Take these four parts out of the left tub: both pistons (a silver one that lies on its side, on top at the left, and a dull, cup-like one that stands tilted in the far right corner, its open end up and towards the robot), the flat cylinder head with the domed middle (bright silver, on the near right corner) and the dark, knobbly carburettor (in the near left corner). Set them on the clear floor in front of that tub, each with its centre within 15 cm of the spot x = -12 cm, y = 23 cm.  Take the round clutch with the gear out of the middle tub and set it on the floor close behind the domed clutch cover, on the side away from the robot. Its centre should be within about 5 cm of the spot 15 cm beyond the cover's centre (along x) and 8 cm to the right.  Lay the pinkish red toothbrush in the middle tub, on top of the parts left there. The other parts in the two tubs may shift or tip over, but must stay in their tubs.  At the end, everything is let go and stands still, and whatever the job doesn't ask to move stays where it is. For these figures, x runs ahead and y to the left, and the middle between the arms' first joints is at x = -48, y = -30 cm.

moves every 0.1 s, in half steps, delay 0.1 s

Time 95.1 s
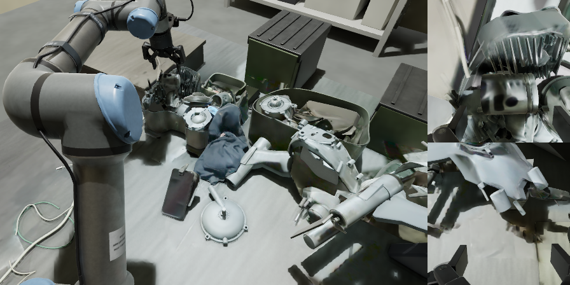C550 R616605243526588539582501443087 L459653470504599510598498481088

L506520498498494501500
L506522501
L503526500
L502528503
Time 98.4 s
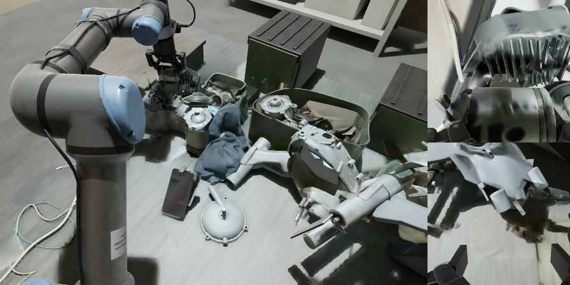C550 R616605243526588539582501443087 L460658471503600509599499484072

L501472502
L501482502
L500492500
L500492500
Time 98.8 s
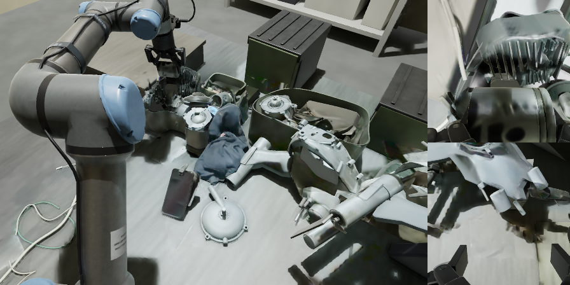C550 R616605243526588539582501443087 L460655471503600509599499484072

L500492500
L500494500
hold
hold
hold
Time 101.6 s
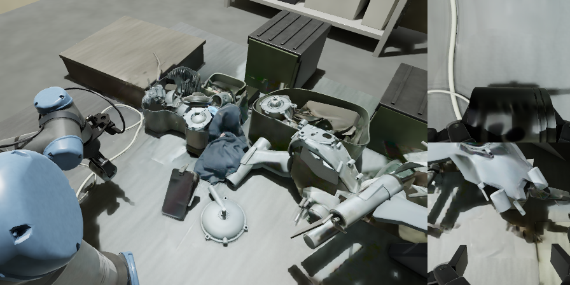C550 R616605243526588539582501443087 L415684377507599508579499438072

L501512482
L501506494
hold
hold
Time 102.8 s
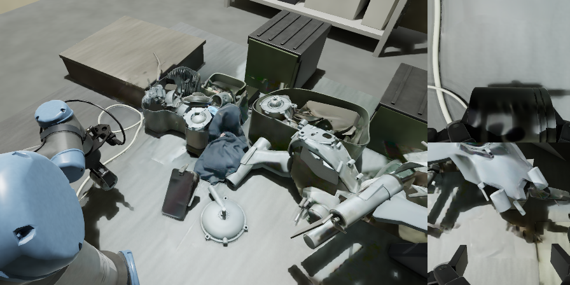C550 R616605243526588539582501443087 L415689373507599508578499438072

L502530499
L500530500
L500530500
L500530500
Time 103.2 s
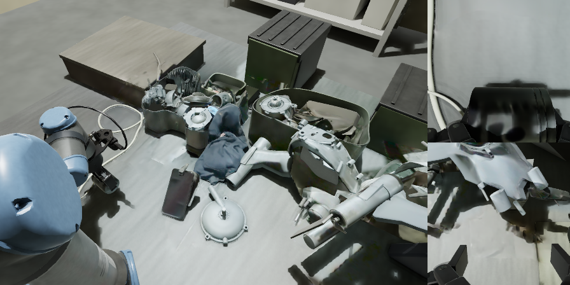C550 R616605243526588539582501443087 L415695373507599508578499438072

L502530499
L502524499
L502520499
L500514500
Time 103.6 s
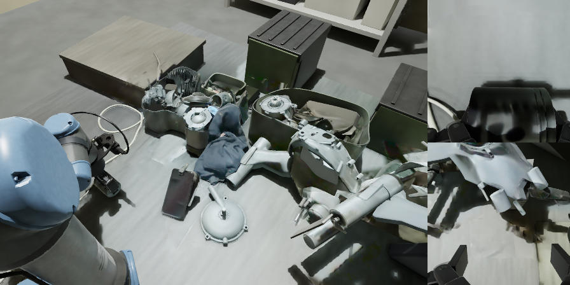C550 R616605243526588539582501443087 L415699373507599508578499438072

L502512499
L500506500500502500517
L502504499500502500517
L500500500500502500517
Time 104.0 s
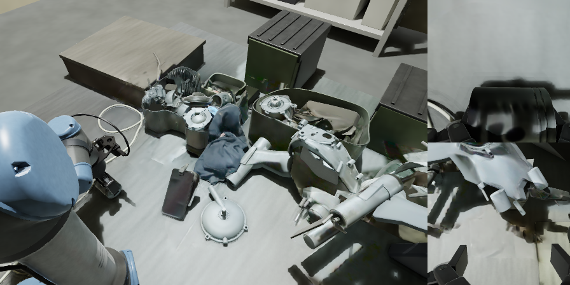C550 R616605243526588539582501443087 L415701373507599507578499437074

L500498500500500500511
L499486498
L499476498
L497468500
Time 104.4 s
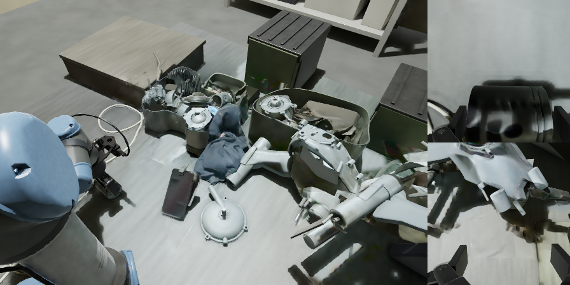C550 R616605243526588539582501443087 L415700373508599507578499437088

L497470500
L497468500
L497470500
L497470500
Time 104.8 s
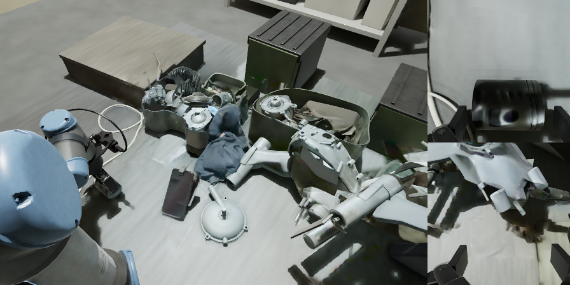C550 R616605243526588539582501443087 L415695373508599507578499437088

L496470498
L497468500
L496468501
L497480502
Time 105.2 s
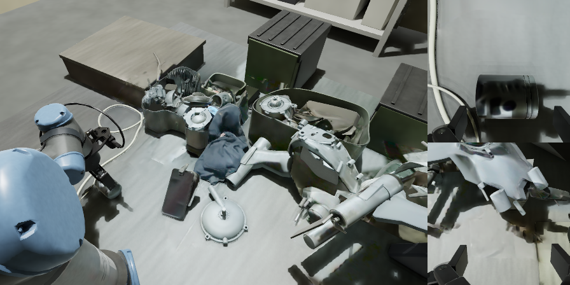C550 R616605243526588539582501443087 L414690372508599507578499437088

L497490500
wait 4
L500494513501504502500
L500480551505514503500
L503458607512530509500
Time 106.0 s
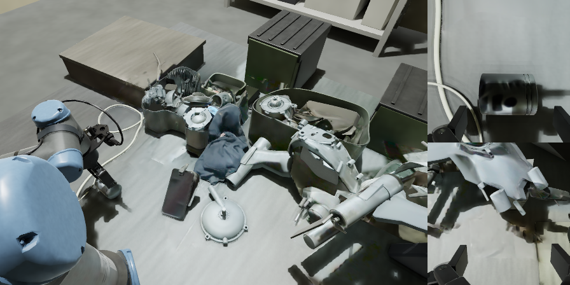C550 R616605243526588539582501443087 L414687374507599508577500436088

L512440661517546515500
L529428699523556520500
L553424723526562523500
L582426730527566522500
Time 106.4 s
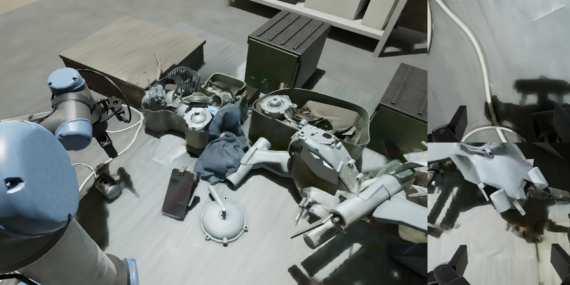C550 R616605243526588539582501443087 L417676402501598518555514418088

L609432725527566522500
L623442704526560520500
L624454670522550518500
L606466628517540515500
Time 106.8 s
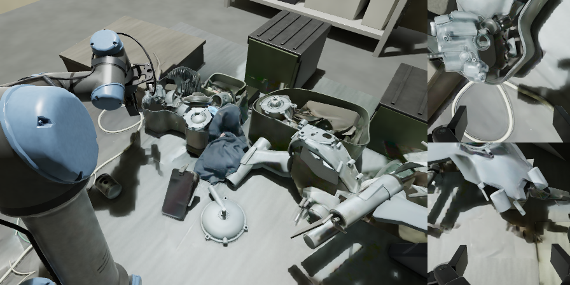C550 R616605243526588539582501443087 L436664442499594534517534407088

L572480578512526509500
L534492534505512503500
L512500509
L503500500
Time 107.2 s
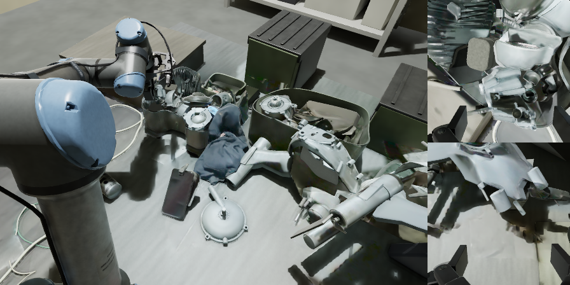C550 R616605243526588539582501443087 L447661455500591540501540409088

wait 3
L500506503
L499512506
L501516507
L499514506
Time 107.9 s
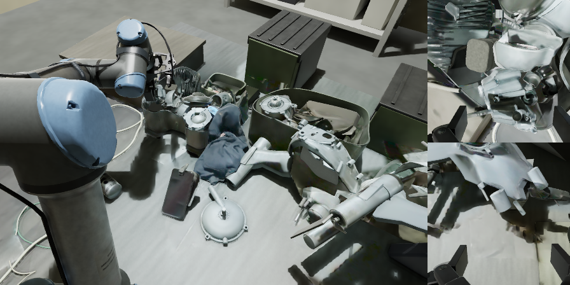C550 R616605243526588539582501443087 L448662455500592540501540408088

L499520508
L499524511
L498532514
L498528514
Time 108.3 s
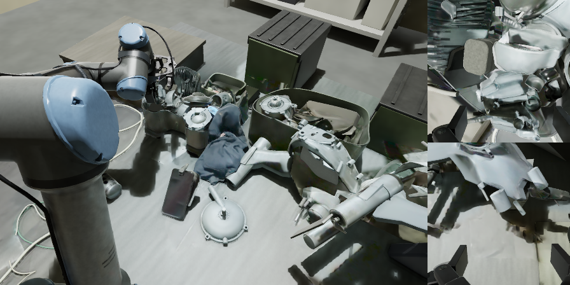C550 R616605243526588539582501443087 L448666457500592540501540408088

L498528514
L498528514
L498528514
L498528514
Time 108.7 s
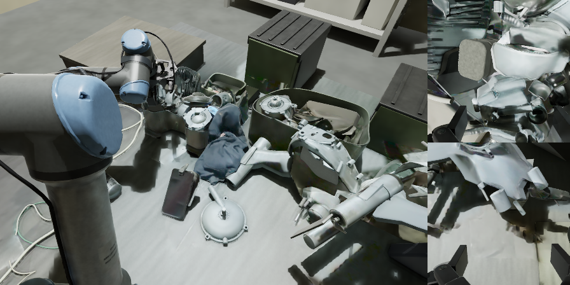C550 R616605243526588539582501443087 L448671459500592540501540408088

L499522511
L499518508
L498512507
L499510506
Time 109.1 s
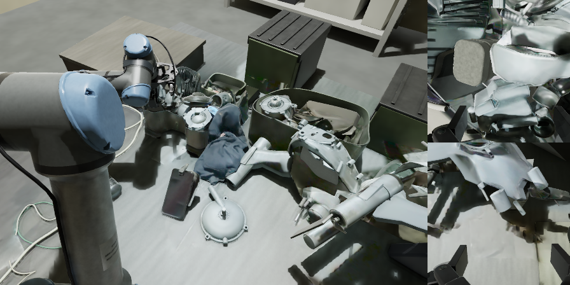C550 R616605243526588539582501443087 L448675461500592540501540408088

L498506504500500500460
L498502501500500500460
L498500501500500500460
L498500501500500500460
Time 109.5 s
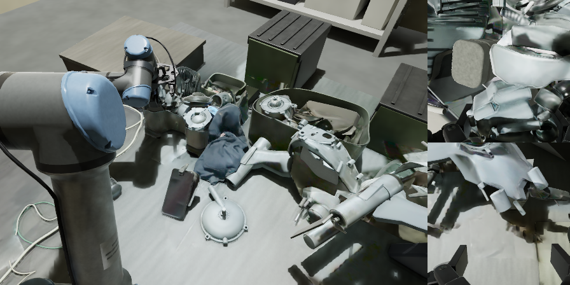C550 R616605243526588539582501443087 L448676461500592540501540408077

L498500501500500500460
L498500501500500500460
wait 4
L500488500
L500478500
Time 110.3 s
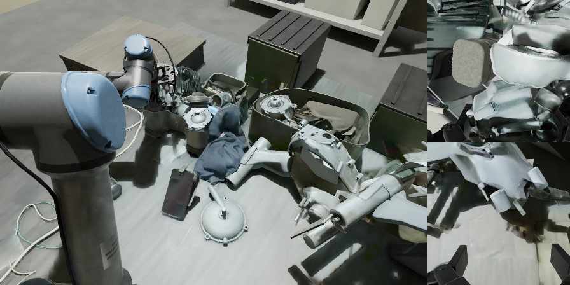C550 R616605243526588539582501443087 L447676462500592540501540408077

L500466500
L500460500
L500460500
L500462500
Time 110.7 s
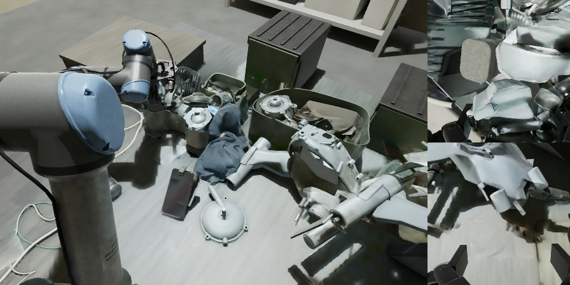C550 R616605243526588539582501443087 L447672461500592540501540408077

L501462502
L501462502
L501460502
L500460500
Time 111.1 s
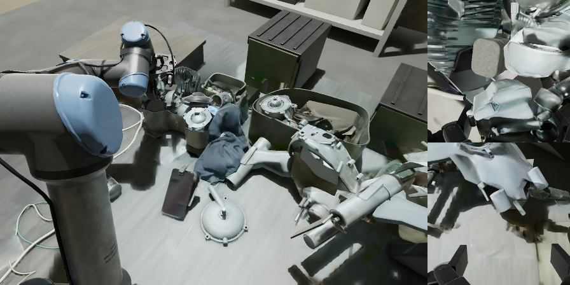C550 R616605243526588539582501443087 L447666461500592540501540408077

L500460500
L500462500
L500462500
L500462500
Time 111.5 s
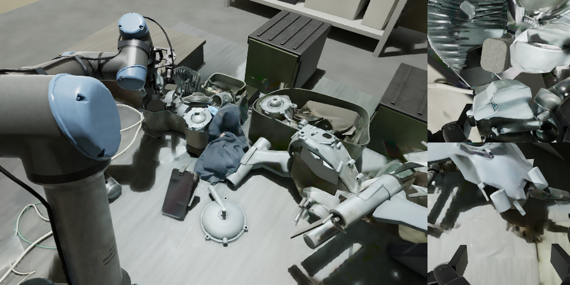C550 R616605243526588539582501443087 L447660461500592540501540408077

L500472500
L501482502
L500492500
L500492500
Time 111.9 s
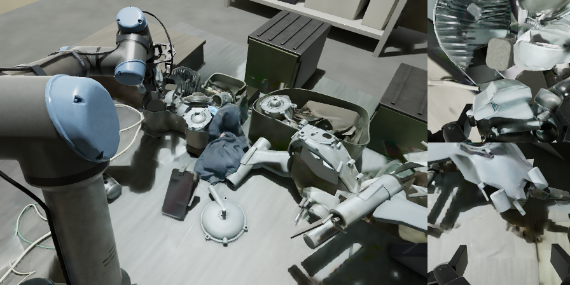C550 R616605243526588539582501443087 L447657461500592540501540408077

L502494499
L502494499
hold
hold
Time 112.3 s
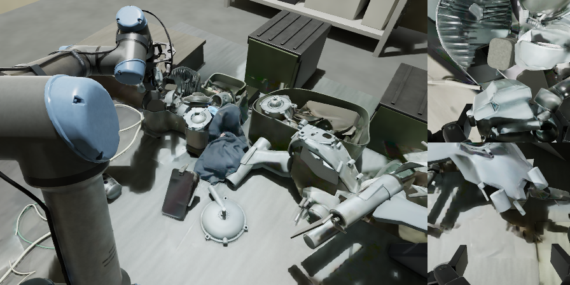C550 R616605243526588539582501443087 L447656462500592540501540408077

hold
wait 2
L493502485502492499490
L475504446502476499490
L455508395503456498490
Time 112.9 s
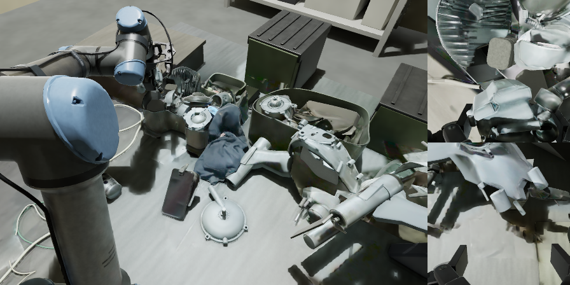C550 R616605243526588539582501443087 L447656460499591540504540409077

L439510362503444498490
L442514362506444498490
L456512399504460499490
L480508452504480499490
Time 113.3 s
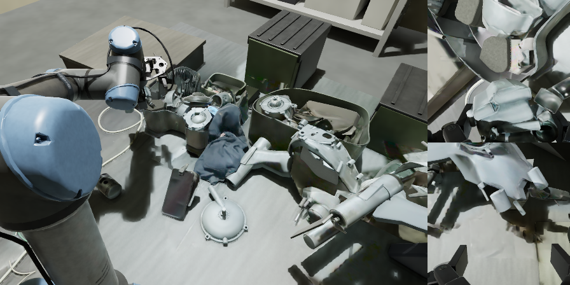C550 R616605243526588539582501443087 L438658437487591540532542415077

L494502489
hold
hold
hold
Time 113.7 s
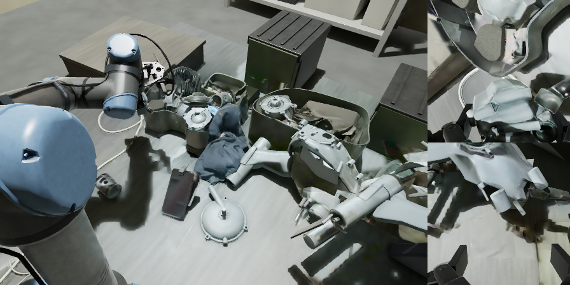C550 R616605243526588539582501443087 L436659433485590541537544418077

L495522484497494500490
L485574443494476499490
L472632387493456501490
L466658344493444501490
L466644338497448502490
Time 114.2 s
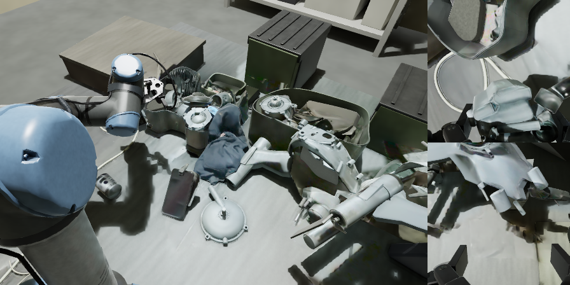C550 R616605243526588539582501443087 L433674421479591535551541424077

L476596379498462501490
L490544442501482502490
L497508487
hold
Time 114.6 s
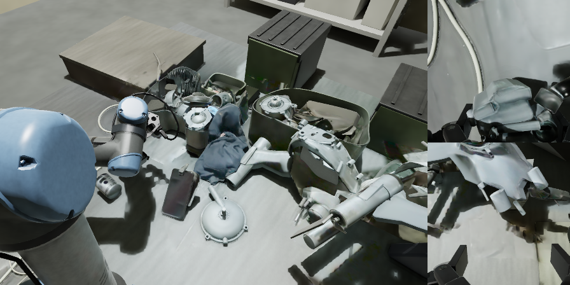C550 R616605243526588539582501443087 L429690402471591528566540436077

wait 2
L500506500
L500512500
L500518500
L502520499
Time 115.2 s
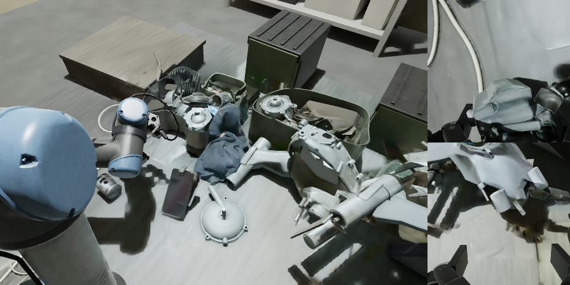C550 R616605243526588539582501443087 L429691402471591529566541437077

L502520499
L502520499
L500516500
L500514500
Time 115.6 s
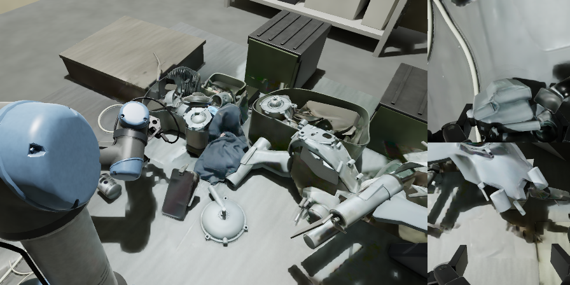C550 R616605243526588539582501443087 L429694402471591529565541436077

L500508500498500501514
L499506498498500501511
L502502499498500501511
L502498499500500500506
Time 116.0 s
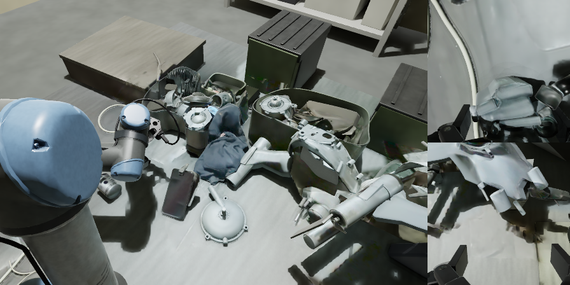C550 R616605243526588539582501443087 L429695402471591528565541436085

L505488496
L508480494
L510476490
L509474493
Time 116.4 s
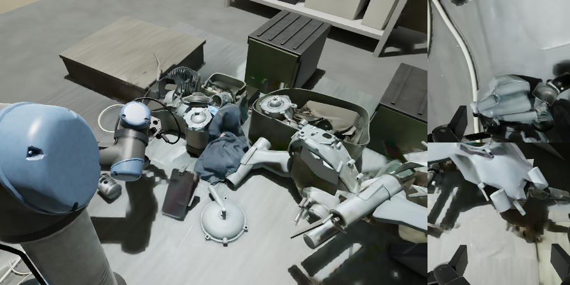C550 R616605243526588539582501443087 L429693401471591528565541436088

L508474494
L509474495
L509476493
L509474493
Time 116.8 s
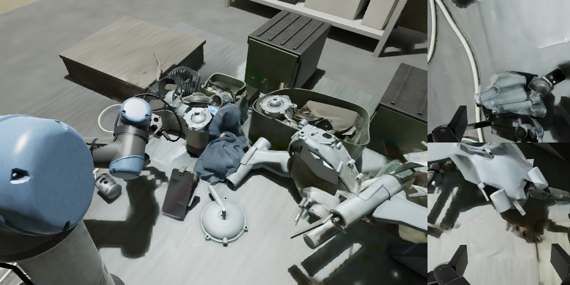C550 R616605243526588539582501443087 L431688399470591528565541436088

L509476493
L508474494
L508476494
L508474494
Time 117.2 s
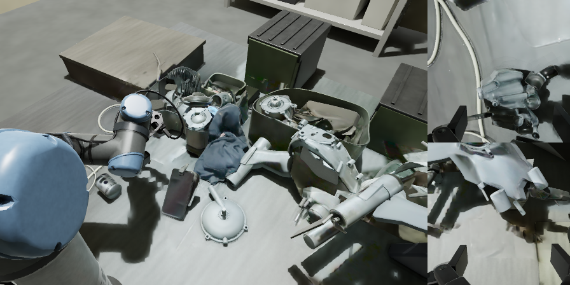C550 R616605243526588539582501443087 L432684398470591528565541436088

L508484497
L504492499
hold
hold
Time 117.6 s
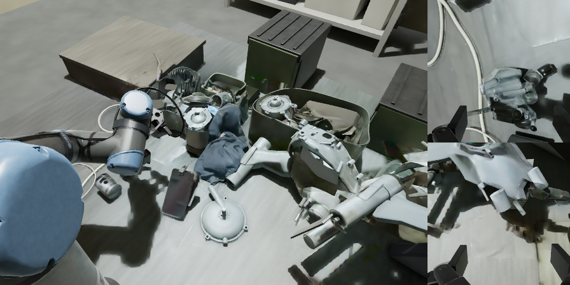C550 R616605243526588539582501443087 L433681397471591529565541436088

L509498508499504498500
L531492524492512496500
L566486548484524492500
L599476564477534490500
L625468572474544487500
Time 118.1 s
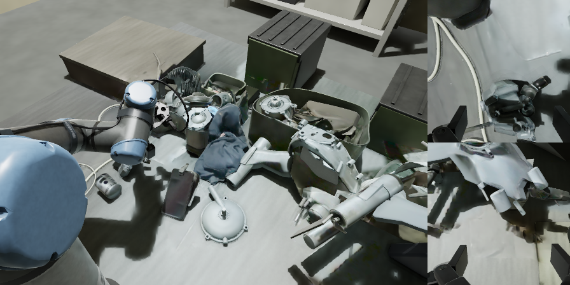C550 R616605243526588539582501443087 L440679403476594525560535428088

L644458570472548487500
L655452561470552485500
L657448547472550484500
L649448530474546483500
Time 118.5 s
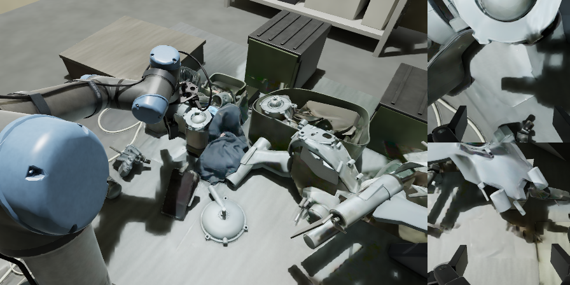C550 R616605243526588539582501443087 L466671415490599514538516409088

L629452515476540486500
L602462506481532489500
L564476500488520491500
L530492499495508497500
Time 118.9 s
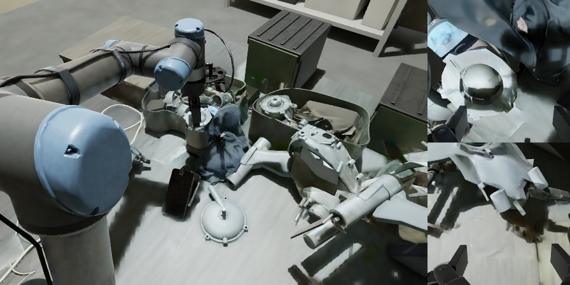C550 R616605243526588539582501443087 L488662418501600501515501401088

L507500499
hold
hold
hold
